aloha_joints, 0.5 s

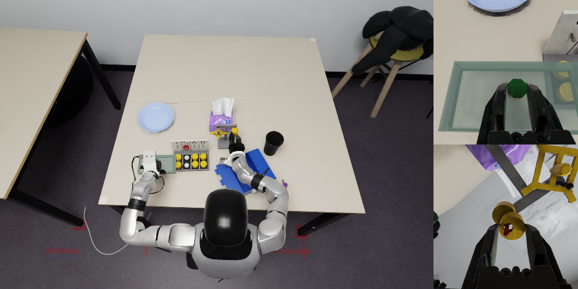R joints -69 -28 70 17 -76 34 39, 452 -43 140, 98 10 -15, 2 78 62, 29. L joints -10 76 6 -8 -83 43 17, 335 300 91, 79 6 -61, 6 -100 -1, 20. Camera -117 40 1077, 48 0 -87, 2 -100 1
[-0.166, 1.319, 0.105, -0.143, -1.442, 0.750, 0.305, 0.25, -1.211, -0.493, 1.225, 0.293, -1.321, 0.600, 0.689, 0.36]

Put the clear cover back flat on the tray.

[-0.355, 1.139, -0.031, -0.415, -1.626, 0.797, 0.812, 0.00, -1.211, -0.493, 1.225, 0.294, -1.321, 0.599, 0.690, 0.00]
